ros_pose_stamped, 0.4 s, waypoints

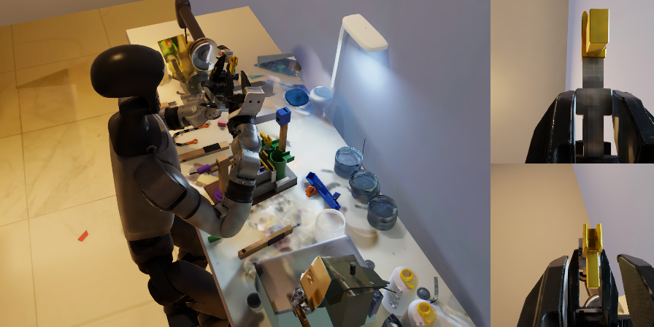R 237 85 328, 16 89 43, 96 -3 -29, 29. L 240 154 324, 28 -16 95, 96 -3 -29, 19. Camera -43 -771 1028, 22 63 -75, 94 -33 0
right_pose: {position: {x: 0.2375, y: 0.0847, z: 0.3284}, orientation: {x: -0.459, y: -0.270, z: -0.550, w: 0.643}}
right_gripper: {position: 0.0289}
left_pose: {position: {x: 0.2400, y: 0.1540, z: 0.3241}, orientation: {x: -0.049, y: 0.155, z: -0.716, w: 0.679}}
left_gripper: {position: 0.0187}

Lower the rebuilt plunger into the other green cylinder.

right_pose: {position: {x: 0.2424, y: 0.1155, z: 0.3421}, orientation: {x: -0.465, y: -0.271, z: -0.547, w: 0.641}}
right_gripper: {position: 0.0303}
left_pose: {position: {x: 0.2401, y: 0.1539, z: 0.3241}, orientation: {x: -0.049, y: 0.154, z: -0.716, w: 0.679}}
left_gripper: {position: 0.0000}
